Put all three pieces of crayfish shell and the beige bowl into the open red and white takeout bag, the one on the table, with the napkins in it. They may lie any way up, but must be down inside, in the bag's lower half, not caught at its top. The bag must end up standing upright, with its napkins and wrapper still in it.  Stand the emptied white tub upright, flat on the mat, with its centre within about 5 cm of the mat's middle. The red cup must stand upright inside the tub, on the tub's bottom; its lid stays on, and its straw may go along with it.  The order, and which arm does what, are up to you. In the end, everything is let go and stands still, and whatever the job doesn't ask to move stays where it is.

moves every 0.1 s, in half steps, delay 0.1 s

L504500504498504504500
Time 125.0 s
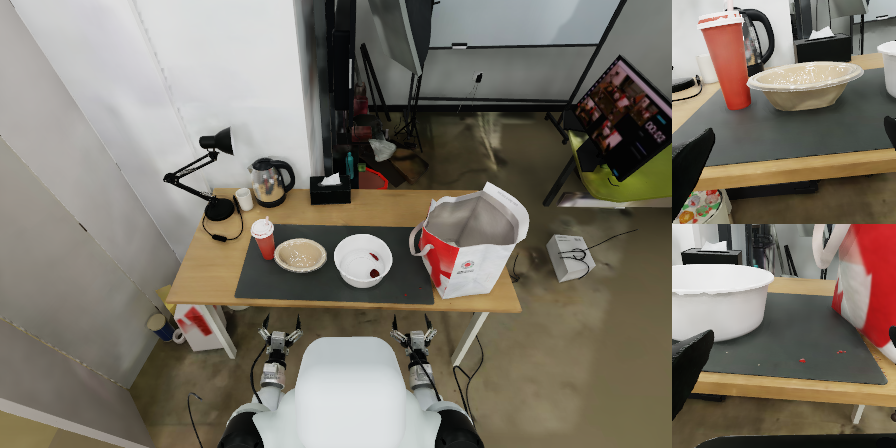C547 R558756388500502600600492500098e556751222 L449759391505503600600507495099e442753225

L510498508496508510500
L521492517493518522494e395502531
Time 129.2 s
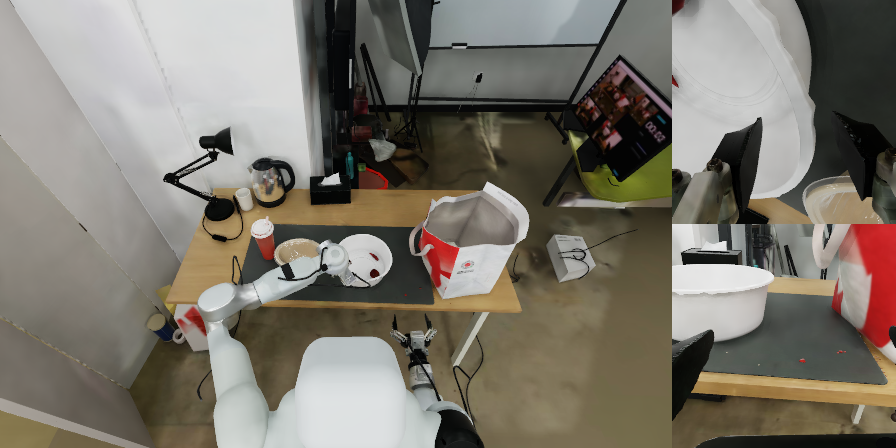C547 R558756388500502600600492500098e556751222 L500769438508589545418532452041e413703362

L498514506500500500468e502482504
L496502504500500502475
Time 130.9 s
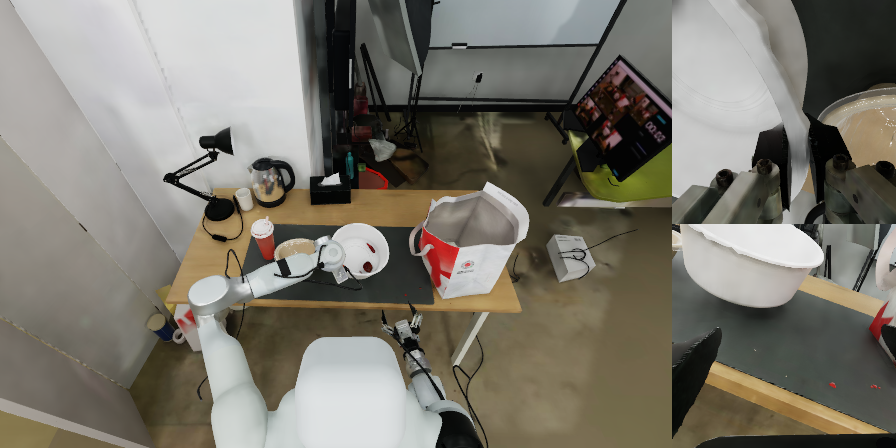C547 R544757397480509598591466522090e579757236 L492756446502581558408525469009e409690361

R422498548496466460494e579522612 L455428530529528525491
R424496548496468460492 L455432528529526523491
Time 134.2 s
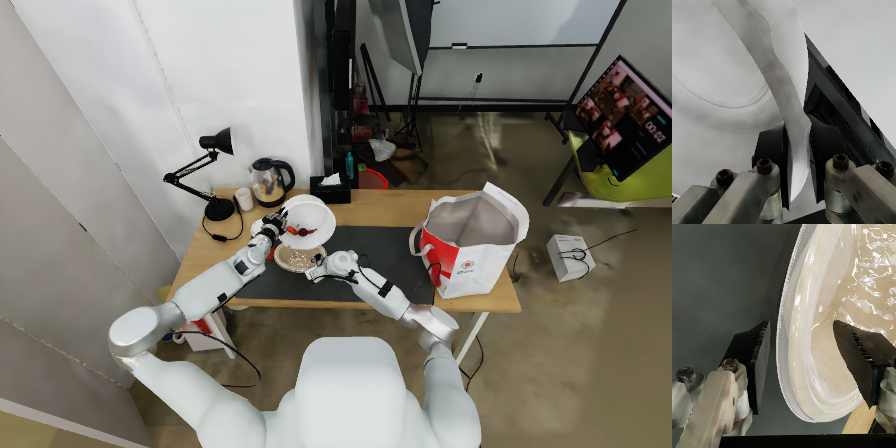C547 R471775448462576553457435563035e570735356 L449713474527515595425441531009e377679331

R494506500498500500475e498492506
R496502498500500500485e502492504
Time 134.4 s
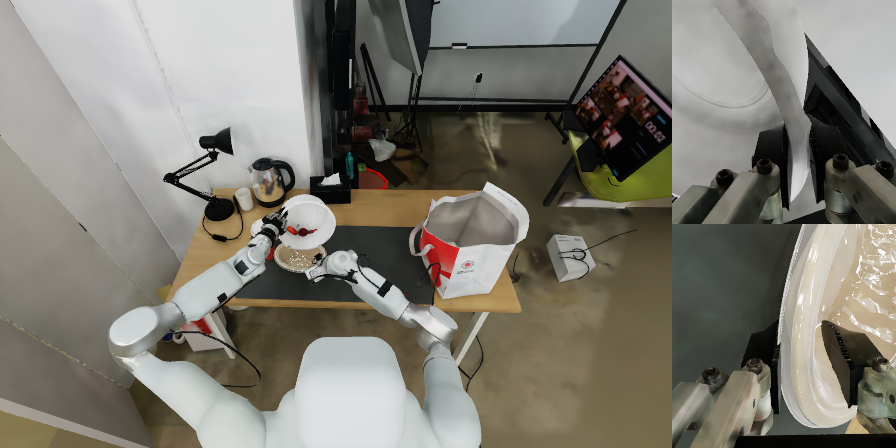C547 R471776449462576552457436563017e570735356 L449713474527515595425441531009e377679331

hold
hold
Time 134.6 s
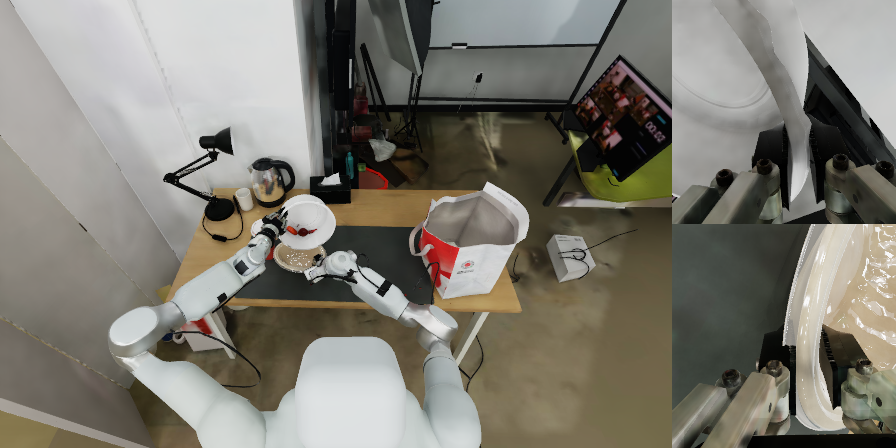C547 R471776449463577552457436563011e570734356 L449713474527515595425441531009e377679331

hold
R500498500500500500504
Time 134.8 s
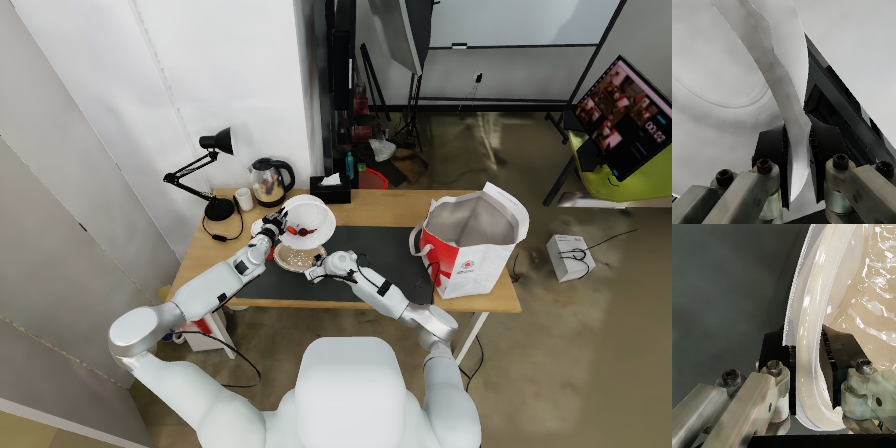C547 R471776449463576552457436563011e570734356 L449713474527515595425441531009e377679331

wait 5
R508492500500500500490
R516486499
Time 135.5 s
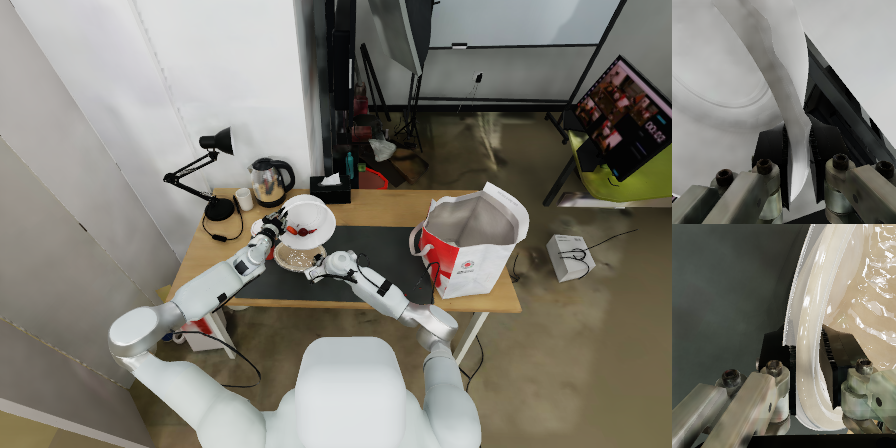C547 R471776449463577552457436563011e570734356 L449713474527515595425441531009e377679331

R534488498492500500490 L502508492506500502491
R548492494484500501490 L503514482512500503491
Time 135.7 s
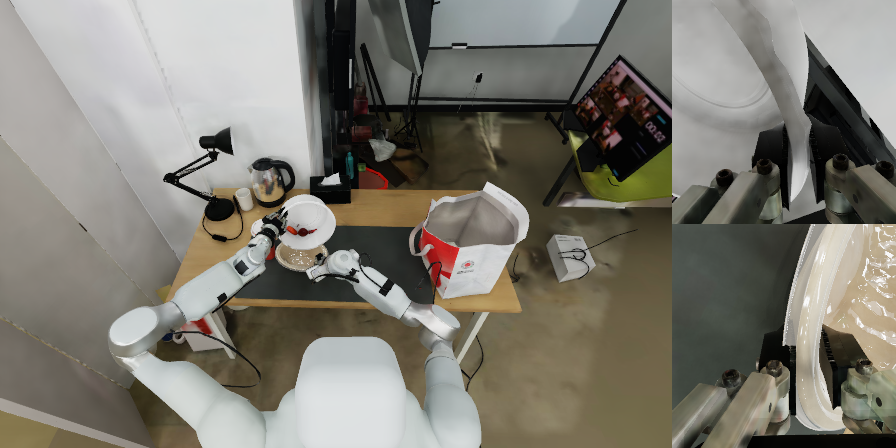C547 R473775448463577551456437564011e572733356 L449713474527513595425440530009e377679331

R542494500488500501490 L508528460522500505491
R528498501494500502490e522482503 L511528443532500506491
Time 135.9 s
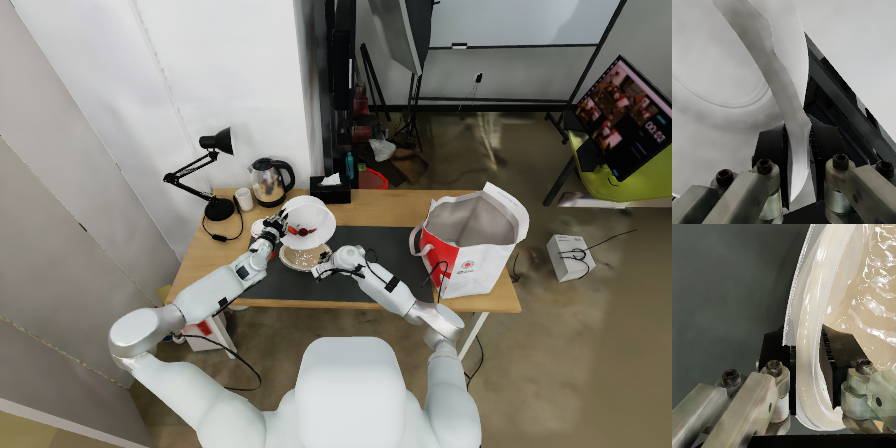C547 R478774448462580547457440567011e574732356 L449713472527507596426437525009e376681330

R512502497e516486503 L515538439530502507491
R508500502 L513534443528502505491
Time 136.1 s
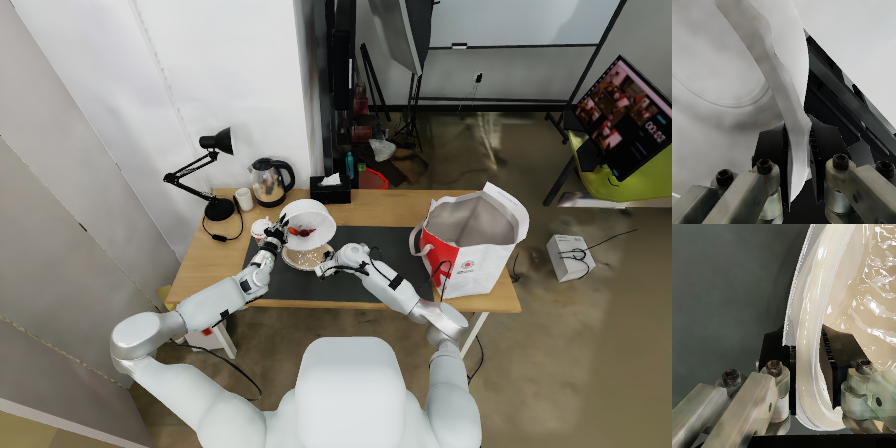C547 R480774448462580545457441568011e576730356 L450715466527495596428432516009e375684329

R496500500 L508528450526500505491
L510530451524500505491
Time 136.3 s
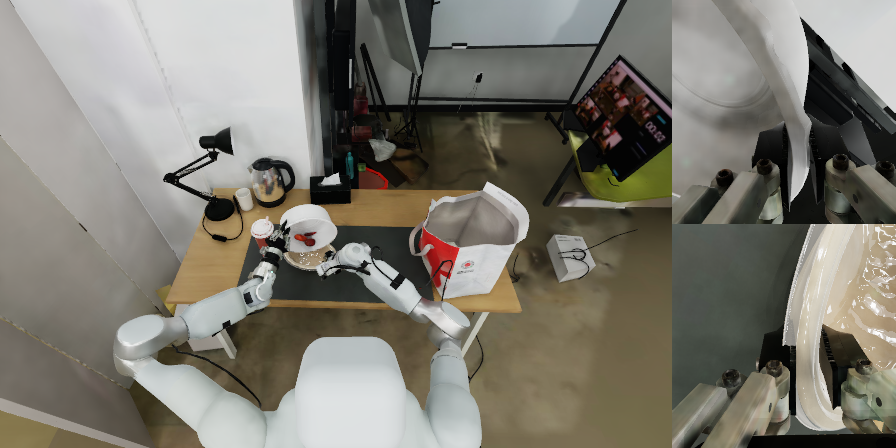C547 R481774448462580546457441568011e577730356 L451718459527482595430429507009e376688330

L512526455522500505491
L510528457522500505491e506536510
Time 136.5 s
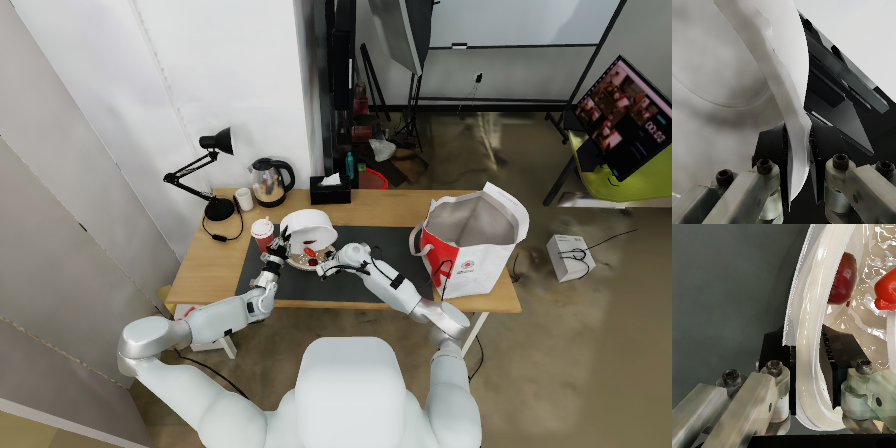C547 R481774448462580546457441568011e577730356 L453720454528474592431428500009e376691331

L506522460524500505491e509534512
Re504486506 L504518462522500505491
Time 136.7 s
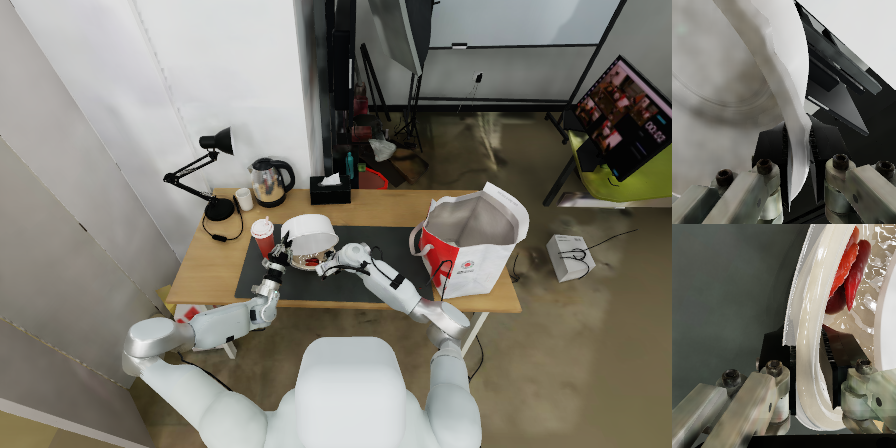C547 R481774448462580546457441568011e577730357 L454721450528467590432427495009e377694332

Re504484506 L505510472518500505491
R506500502 L503510480512500503491
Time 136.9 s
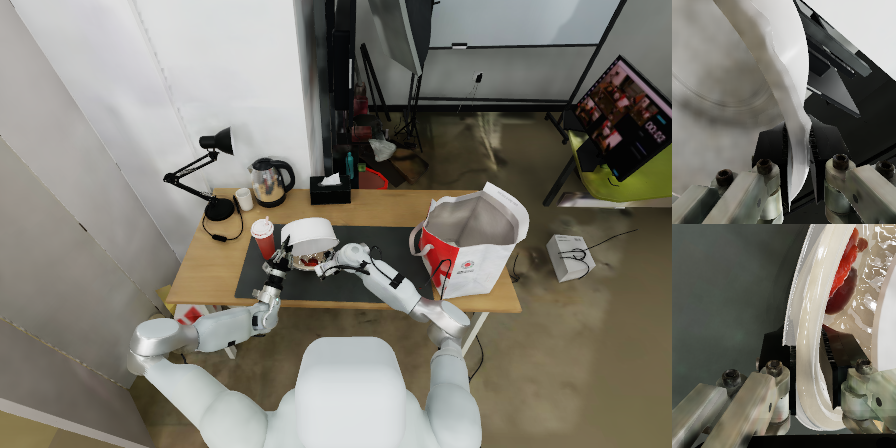C547 R480774447461580545457441568011e577729357 L454722446529460587433426489009e378696333

L500506492
L498504498e504494508
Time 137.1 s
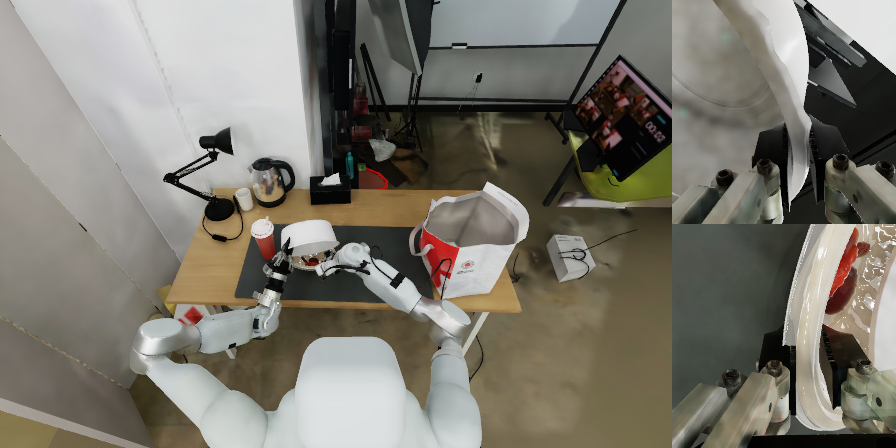C547 R480774448462580546457441568011e578728357 L455722444530458586434426486009e378698334

L500500500e504492508
L502498502
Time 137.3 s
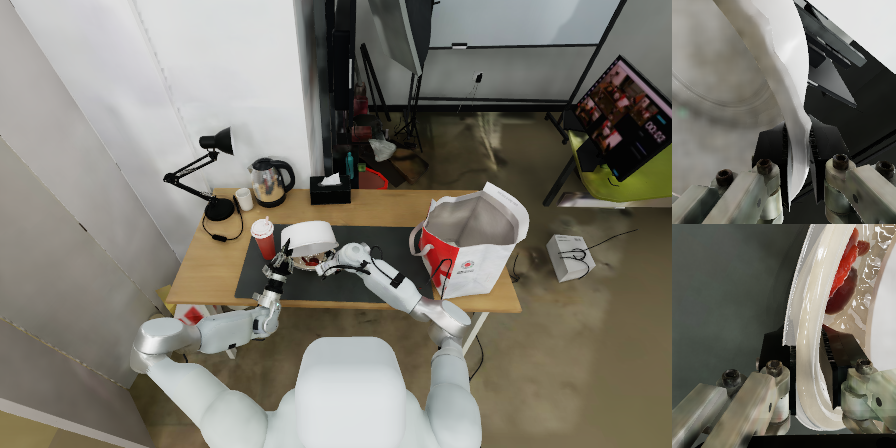C547 R481774448462580546457441568011e578728357 L454723444530458586434426486009e379697334

hold
hold
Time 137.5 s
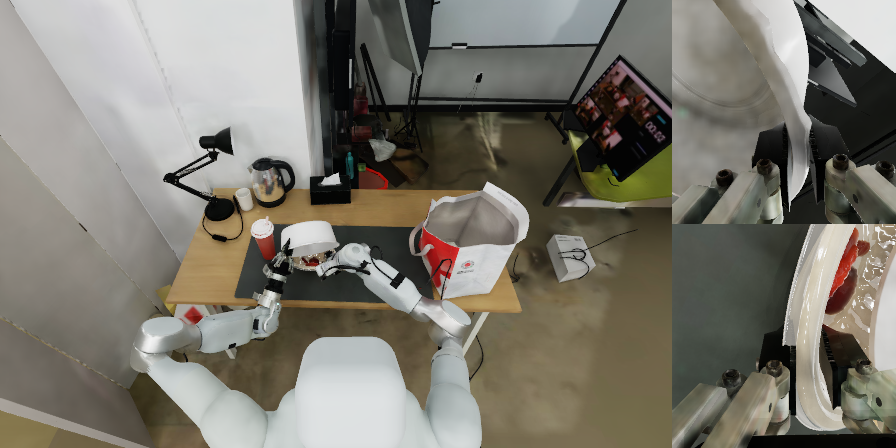C547 R481774448462580545457441568011e578728357 L455723444530457585434426486009e379697334

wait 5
L498484500
L498466500
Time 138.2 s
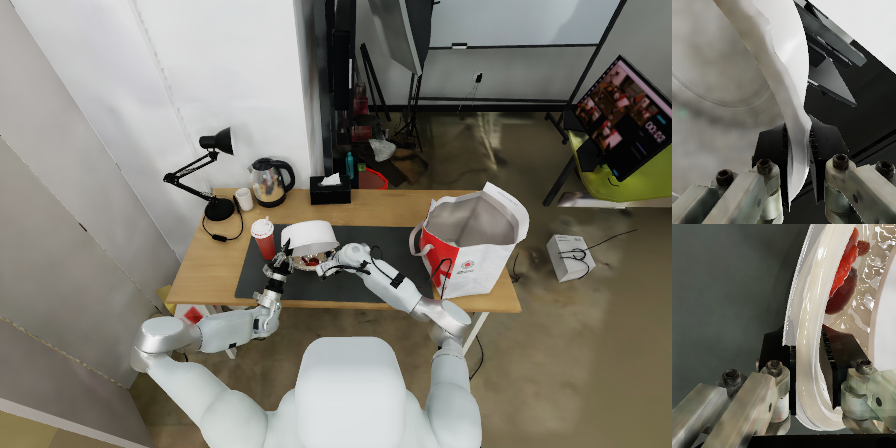C547 R481774448462580545457441568011e578728357 L455722444530458586434426486009e379696334

L500438500
L502418500
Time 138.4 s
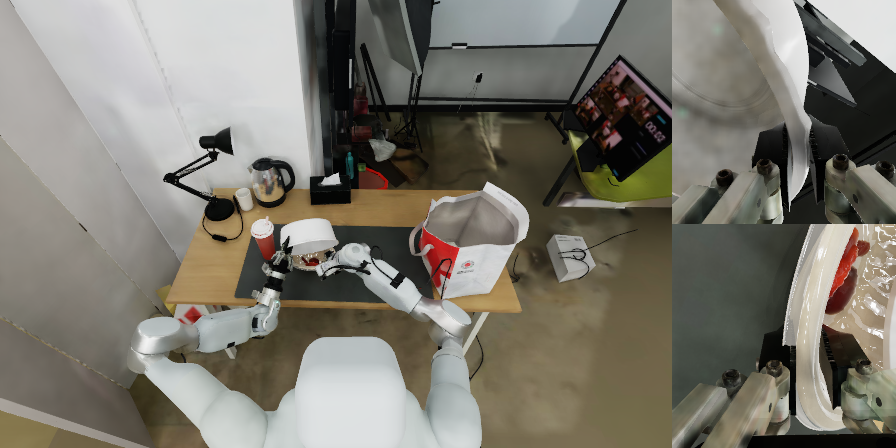C547 R481774448462580545457441568011e578728357 L454719444530458586434426486009e378694333

R516498497 L500430504496496490491
R534498494 L500456510491492484491
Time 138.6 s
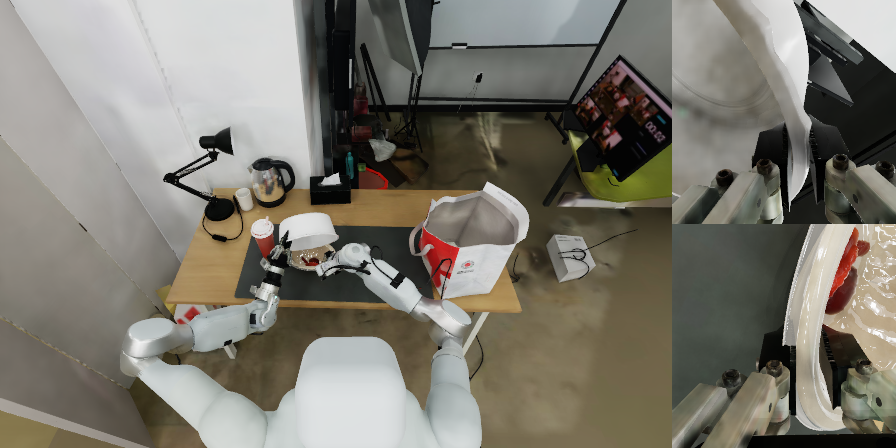C547 R481774448462580546457441568011e579728357 L454711445528458586434426486009e376692331

R573496486 L507476518481490475491e509486514
R601496477e584496464 L503478528474488465491e513488519
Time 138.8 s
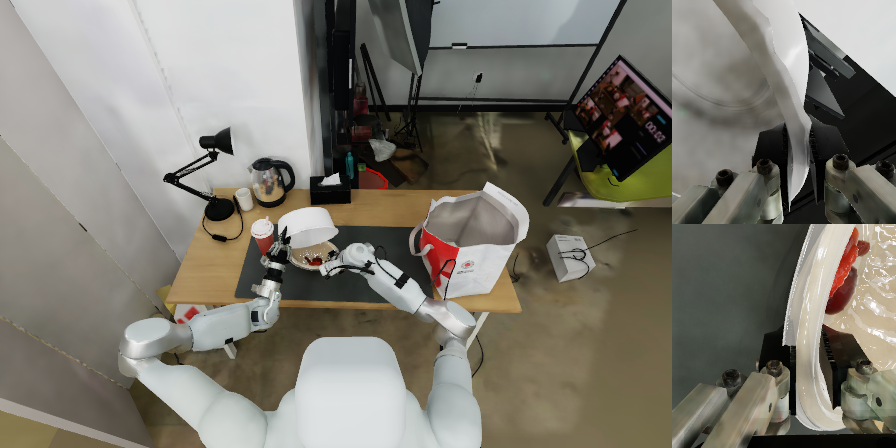C547 R486773447462580546457441568011e583728355 L453709447521462590429431487009e376690331

R619490476498500496490 L509480526474490461491
R619486474498500492490 L503486526472488461491
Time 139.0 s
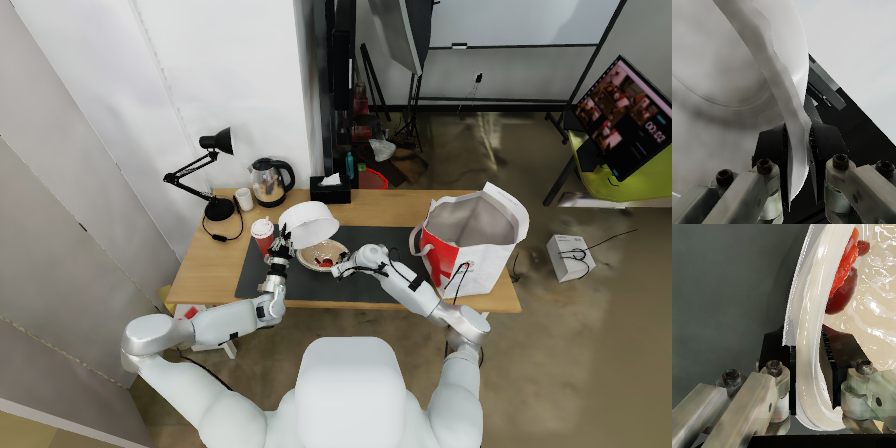C547 R498773445462581545457441569011e592727351 L452707451512469594421440490009e377689333

R613474471497498482490 L503494526470490461491
R611466469497498474490 L503496524470492459491
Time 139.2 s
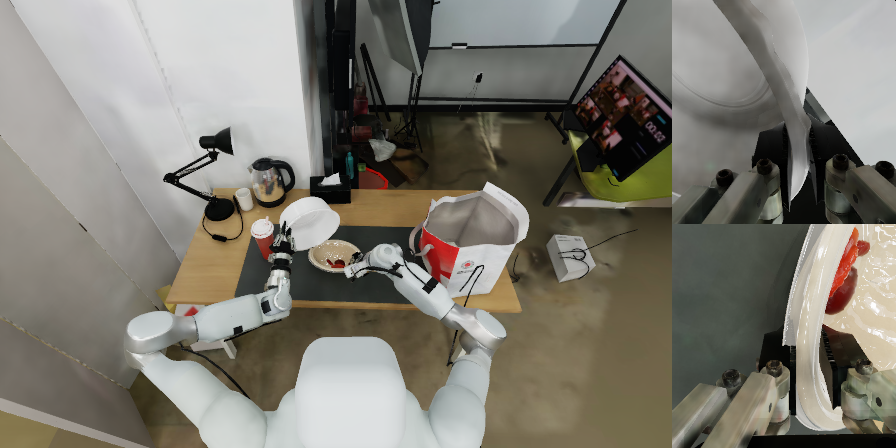C547 R511771442466583544455445570011e600724348 L451708454503480598413451492009e379689334

R598440465499498474490 L503506522470494461491
R600434459497500476491 L505508520470494461491
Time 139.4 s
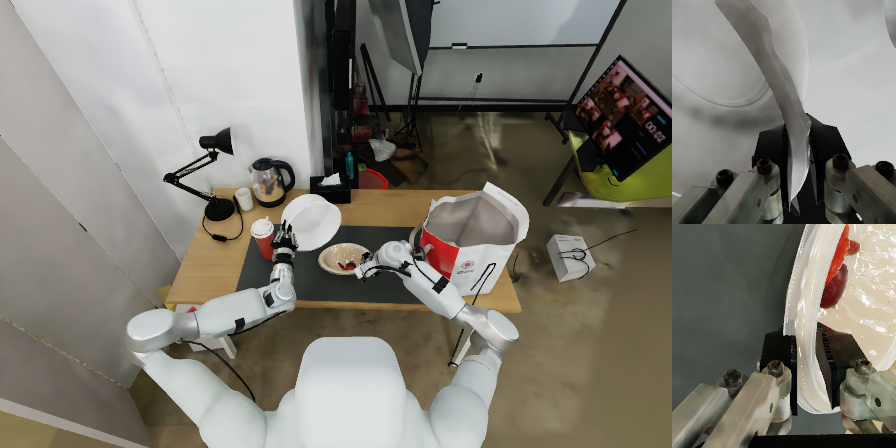C547 R523767439474587543449450570011e606720345 L451710456497492600407464494009e379688336

R586418456499500484491 L503516518468494463491e504508504
R578408454501500488491e558426467 L505518518468496463491e502510504
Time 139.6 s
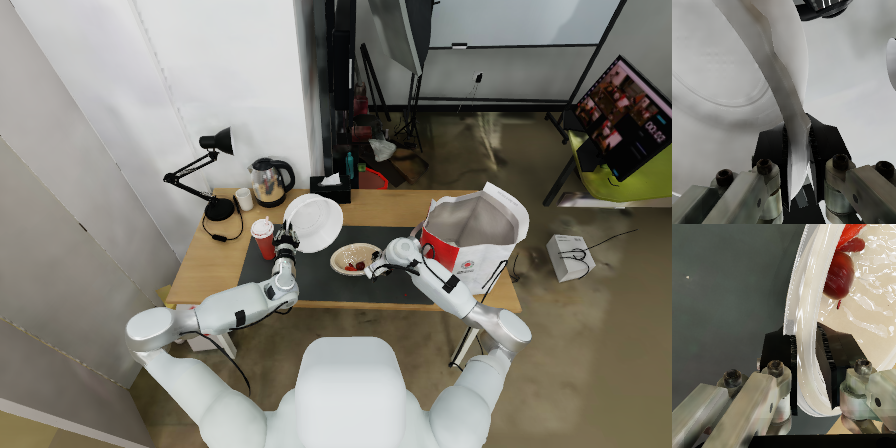C547 R533760434481589542446455571011e611714343 L451712458494505600403477496009e380688336

R568398455504502494491e558420461 L505532516464496464491
R564392455506504498491 L509534516464496464491
